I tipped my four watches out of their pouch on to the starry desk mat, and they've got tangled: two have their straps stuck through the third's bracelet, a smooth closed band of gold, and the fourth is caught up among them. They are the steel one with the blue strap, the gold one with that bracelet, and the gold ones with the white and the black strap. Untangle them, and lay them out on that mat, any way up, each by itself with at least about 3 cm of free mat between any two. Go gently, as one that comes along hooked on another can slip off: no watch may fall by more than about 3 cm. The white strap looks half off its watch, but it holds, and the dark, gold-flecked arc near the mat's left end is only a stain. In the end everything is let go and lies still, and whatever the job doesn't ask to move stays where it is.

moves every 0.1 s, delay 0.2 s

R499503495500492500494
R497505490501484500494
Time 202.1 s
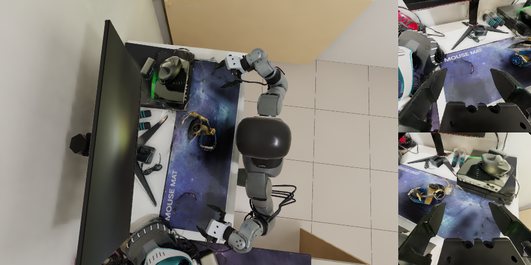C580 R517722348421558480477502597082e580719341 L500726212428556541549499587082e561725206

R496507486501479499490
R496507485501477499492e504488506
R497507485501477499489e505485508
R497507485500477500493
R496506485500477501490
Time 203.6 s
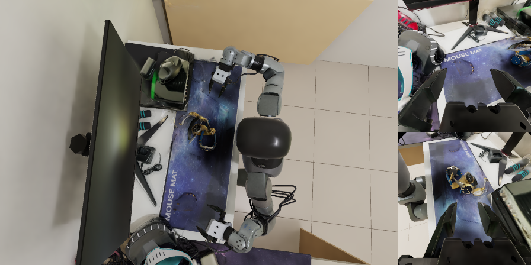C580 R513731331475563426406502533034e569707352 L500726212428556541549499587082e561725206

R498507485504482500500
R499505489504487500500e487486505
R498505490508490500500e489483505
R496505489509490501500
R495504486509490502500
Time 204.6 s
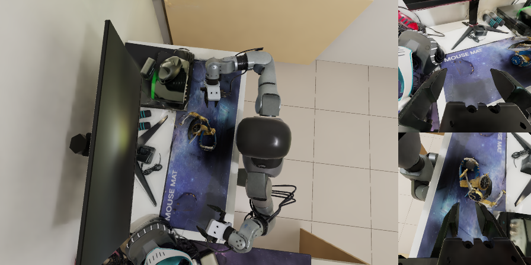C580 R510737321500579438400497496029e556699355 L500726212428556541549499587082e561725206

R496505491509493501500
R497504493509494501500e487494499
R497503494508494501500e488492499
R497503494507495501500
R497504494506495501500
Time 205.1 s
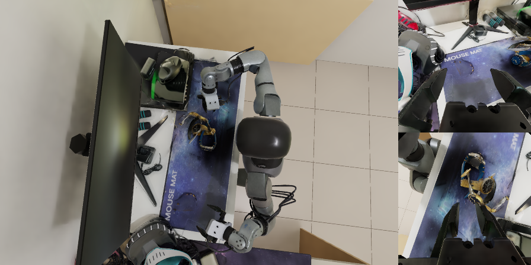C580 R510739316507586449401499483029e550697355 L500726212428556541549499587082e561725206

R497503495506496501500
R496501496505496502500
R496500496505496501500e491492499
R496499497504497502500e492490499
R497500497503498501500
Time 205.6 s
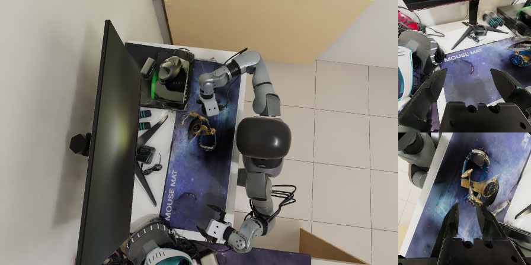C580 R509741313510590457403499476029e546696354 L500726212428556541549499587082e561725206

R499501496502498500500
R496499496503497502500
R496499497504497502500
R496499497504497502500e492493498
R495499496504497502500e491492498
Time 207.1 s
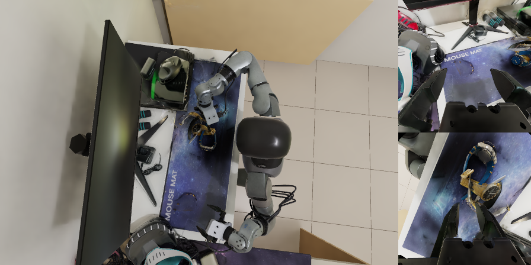C580 R508744310513594469406503467029e538693352 L500726212428556541549499587082e561725206

R497497499
R498498500
R498499500
hold
hold
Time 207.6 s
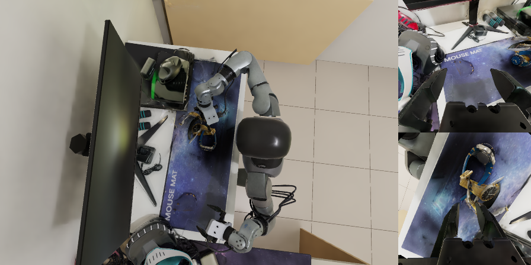C580 R507743310512594468406501467029e538693352 L500726212428556541549499587082e561725206

hold
hold
R501504499
R501507497
R501510497
R502512497
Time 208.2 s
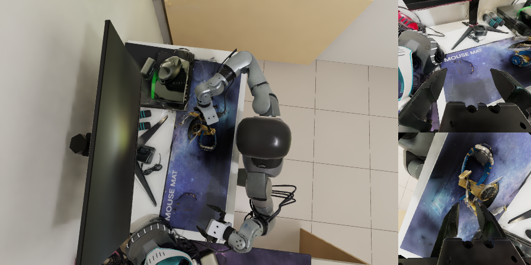C580 R507743309511594467405500467029e538693352 L500726212428556541549499587082e561725206

R502512498502499500500
R502511498
R502510499e497499499
R503507499e498497499
R504507499
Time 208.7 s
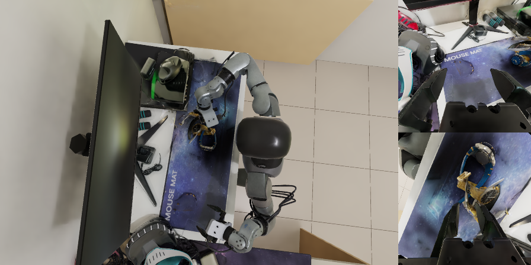C580 R507747308511594469406500467029e537695352 L500726212428556541549499587082e561725206

R504507499
R503506498
R503507498
R503507498
R503507499
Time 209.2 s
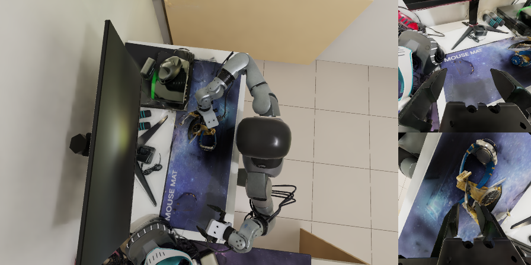C580 R507749307511594468406500467029e536695351 L500726212428556541549499587082e561725206

R503507499
R503508499
R503508499
R503507499
R502507500
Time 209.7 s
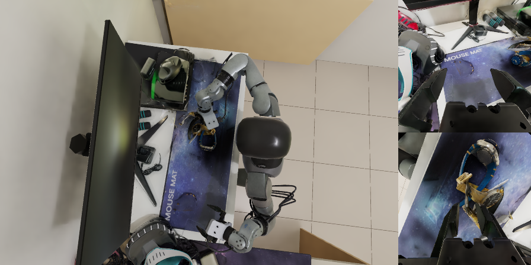C580 R508751306511594468406500467029e536696351 L500726212428556541549499587082e561725206

R502507500
R502505500500500499471
R503504500500500499471
R503503500500500499486
R502502500500500499494
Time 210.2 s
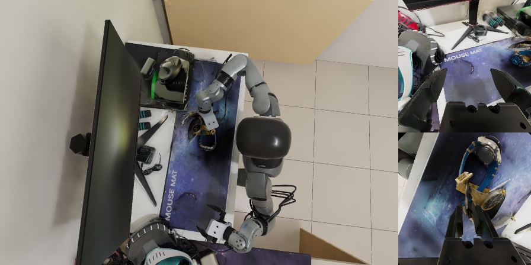C580 R508752306511594468406500467007e536697351 L500726212428556541549499587082e561725206

R503502500500500499494
R502502500500500499494
R502502500
R502501500
hold
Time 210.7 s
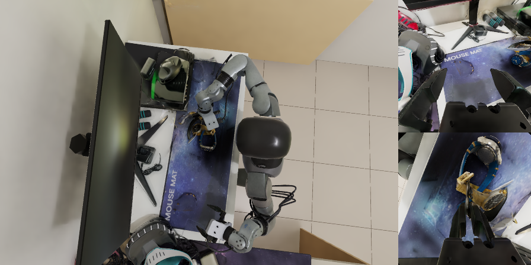C580 R508752306512594468406500467007e536697351 L500726212428556541549499587082e561725206

hold
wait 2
R500487500
R500473500
R499475500
R497484498
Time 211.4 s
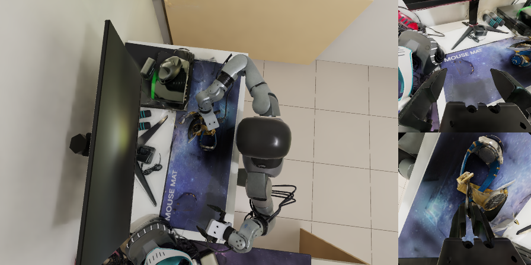C580 R509750307513594469406502467007e536696351 L500726212428556541549499587082e561725206

R497494498
R496495499
R496495499
R496495499
R496496500
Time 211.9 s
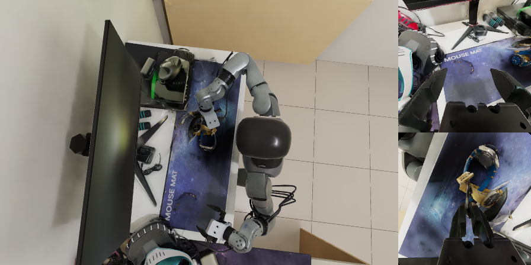C580 R509747307513594469406502467007e536694351 L500726212428556541549499587082e561725206

R498498500
hold
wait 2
R499496502 L501502506500506500500
R500493503501500501494 L501504512499511500500
R500491505502500502494 L501505516499514499500
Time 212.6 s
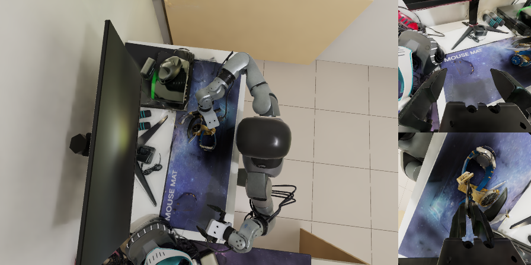C580 R508745307511594469406500467007e537693352 L500726213429556543551499586082e561725206

R502491504501500502494 L502506517499515499491
R502491505501500502494 L503506517499516499491e509491496
R502491504501500502494 L503506517499516499495e510488494
R502493505501499503494 L502504519500517500494
R502495506501499503494 L501503519500517501495
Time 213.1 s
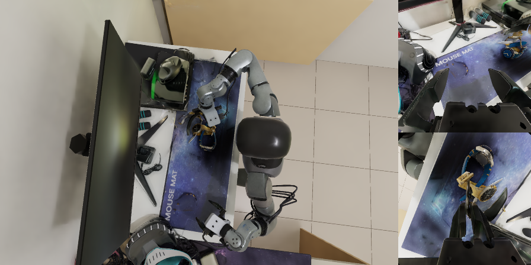C580 R508741309508595471405498467007e539690353 L501729220442558557569499572073e562724205

R502496506 L502505517500516500500
R503499507500500502494 L502505517500516499495e501488492
R504501508501500503494e511490502 L502505517499516499495e501485491
R504502509501500503494 L502504518500516500500
R505503509501500502494 L501504518501515501494
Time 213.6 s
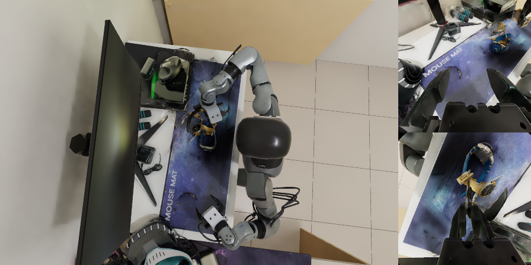C580 R508739313502596473406493467007e543687354 L502731227457559568584499554065e562720202

R506505509500500501494 L502505517500515500494
R506504509501500502494 L503505516499515499500e494486490
R505504509 L503505516499516499495e494483489
R505504510501500502494 L503504518500516500495
R505505511501500502494 L501503517501515501500
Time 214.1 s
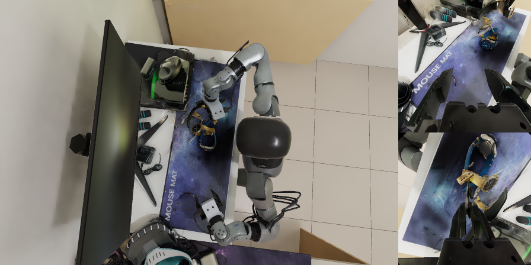C580 R510739317499596473406490467007e548683354 L503733233474561575594499533057e559717199

R505505512501500503494 L502504517500515500495
R505504510501499503494 L502505516500515499495
R505504510 L503506515500515499500e485487493
R505505510501500502494 L503506515500515500494e485485493
R505505511501500502494 L503504517500515500495
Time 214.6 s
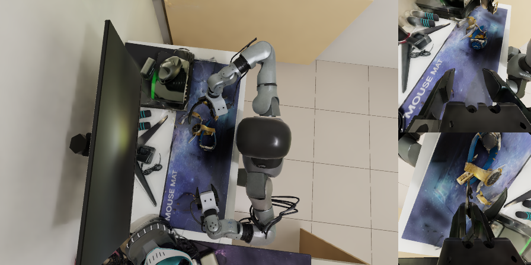C580 R511740321494597475407485466007e552680354 L504735240490561579599499513052e553713197

R505505512502501502494 L502503517501515500500
R506505512501500502494 L502504516499516501500
R506505515502501503494 L503505515497517503500
R506505512 L503505511497513503500
R506505512501501502494 L503505510496513505500e485487498
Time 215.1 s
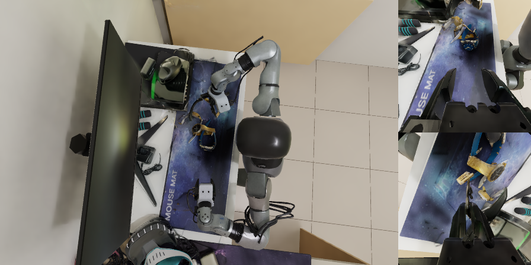C580 R513740326489597477408481465007e556676353 L504737247508562578599501489047e545709195

R506506513501501502494 L502505511494515507500e483485499
R507507517502501503494 L501504513493518510500
R507508516502500503494 L501505514494519510500
R508509517502501503494 L503507513493519509500
R508509516502501503494 L504507512493519509500
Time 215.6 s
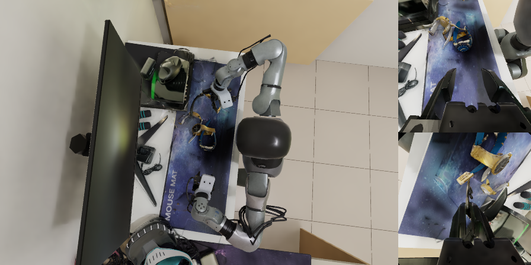C580 R514741331482596479410476465007e560673352 L505739252518570569593510466047e537706195

R508510517 L505508512492519509500
R508511516 L505508512492520509500
R508512516501501500494 L504508512492520509500e478501509
R509513516 L503508511491519509500e478500510
R509514516 L504508511491519509500
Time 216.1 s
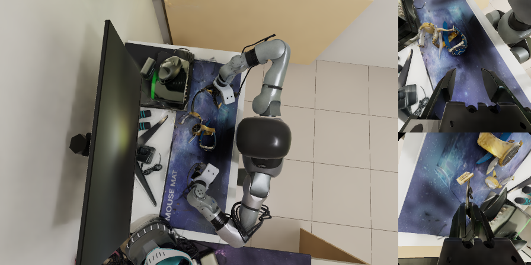C580 R515744336477595480411472464007e562671351 L505741258525579555577519439047e527707199

R509514516501502500494 L504508511492519509500
R509515515 L502507511492518510500
R510515514 L501506511492518510500
R509515516501501499494 L500505511492519511500e477495516
R510516515 L499505511492519511500e477491516
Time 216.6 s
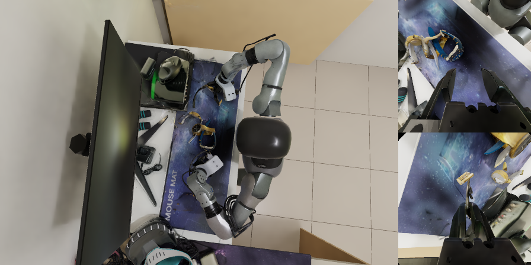C580 R517748342475595481412469464007e561672351 L507744264527589536550520415047e517709206

R510516515501501499494 L500506511492519510500
R510515514 L501507511493517509500
R509512511501502499494 L499504507494511507500
R509511510 L497503506495511508500e487489512
R509512510 L497502508495512508500e486486513
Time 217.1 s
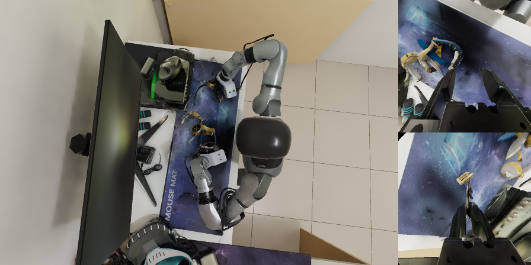C580 R518752346473595482413468463007e560674352 L507746268523595522526516405047e509708213

R509512510501501499494 L498502508496512507500
R509510508 L500504507496511506500
R509509507 L498502507496510507500
R509509506 L496500508496510507500e489487514
R509508506501502497494 L496499507497509507500e490483512
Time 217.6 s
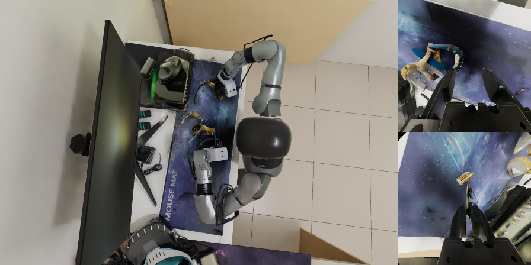C580 R518755349471594482413467463007e560676353 L507748271517598512508511401047e504705218

R508508506501502497494 L498500506497508505500
R508508506500502497494 L502502506498508503500
R509508506501501497494 L498500506498507504500
R509507506 L496498506498506505500e494484510
R509507504 L496497506499506505500e494480510
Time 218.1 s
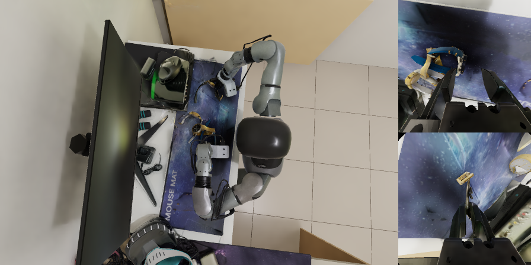C580 R518756350472594482413467463007e559677353 L507749274511599505494506400047e501701224

R508507504 L498499505499505504500
R509506504 L501501503499504502500
R508506505 L499499505499504503500
R509507505 L496497506499505504500e496485510
R509507505 L496497506499505505500e496482511
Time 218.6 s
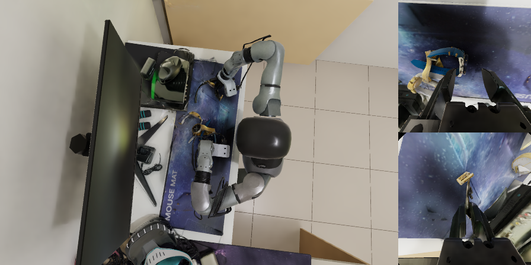C580 R519757350472594482413467463007e559677353 L507750275508600502488503401047e499698227

R509507504 L497498505499505504500
R509507504 L500500505499505502500
R509507505 L498499506499505503500
R509507505 L497498506499506504500
R509506504 L496497506499505505500e498486510
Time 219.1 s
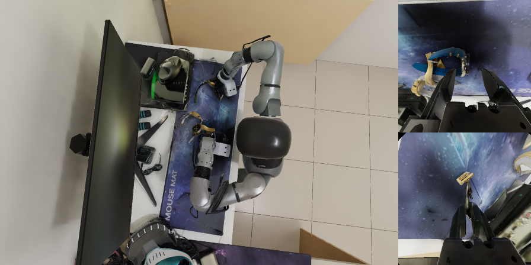C580 R519758350472594483413467463007e559678354 L507750276504600499480500402047e498694231

R509506503 L495496505500503504500e499486508
R508505504 L497497502
R508505504 L499498501
R506504503 L498496502
R504502501 L497496503
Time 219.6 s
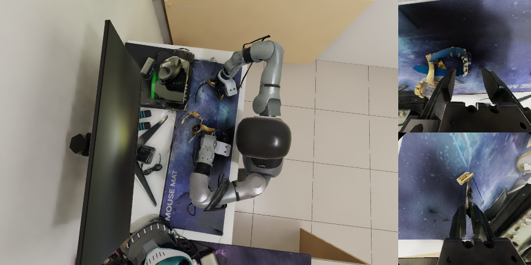C580 R520759351473595483412468463007e558678354 L506750277501600497476498403047e498692233

R502501500 L498497503
L499498502
L499498502
hold
hold
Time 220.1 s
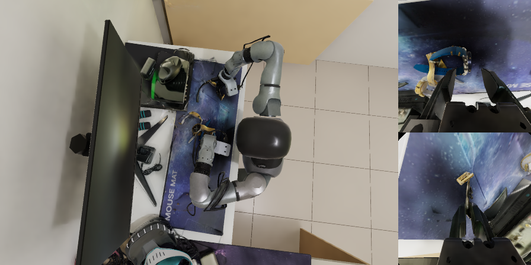C580 R521760351474595483412469464007e558678354 L506750277500600498476498403047e498691233

hold
hold
hold
R500500501500500500522
R500500501500500500522
R501500501500501500515
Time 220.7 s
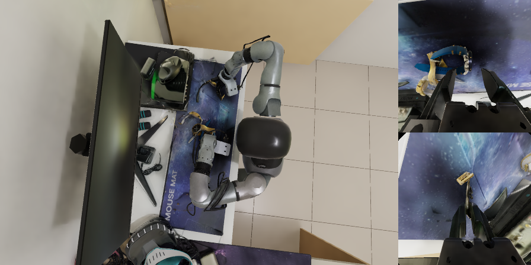C580 R521759351474595483412469464019e559678354 L506749278500600498476498403047e498691233

hold
hold
hold
hold
R505483503
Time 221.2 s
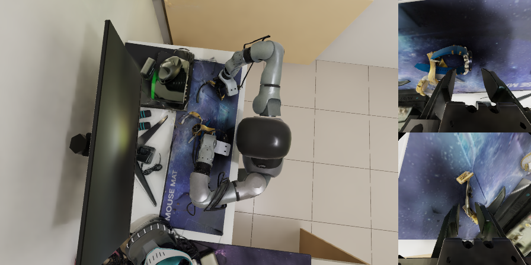C580 R521760352474595483412469464027e560676353 L506749278500600498476498403047e498691234

R509465506
R508453503
R503451497497498501500
R500469494497498501500
R498486495
R497497496
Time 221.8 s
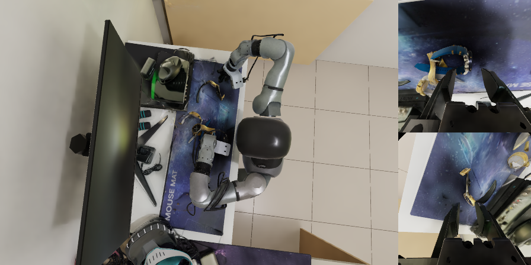C580 R525743354474595484412470463027e564668349 L506749278500600498476498403047e498691234

R496497499
R497498499
R497498499
R497499500
R498499500
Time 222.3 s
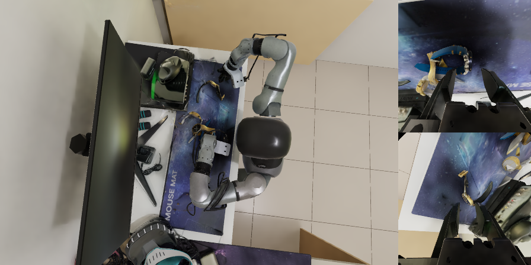C580 R525742354474595483412470463027e565667348 L506749278500600498476498403047e498691234

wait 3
L500504500
L500508501
L500511501
L499512499
L499511499
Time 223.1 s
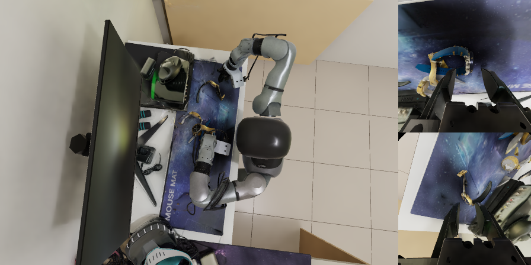C580 R524742354474595483412469463027e565667348 L506751278501600498475499403047e498692234

L499511499
L499510500
L499507499e500499503
L500507499e500498502
L500507498
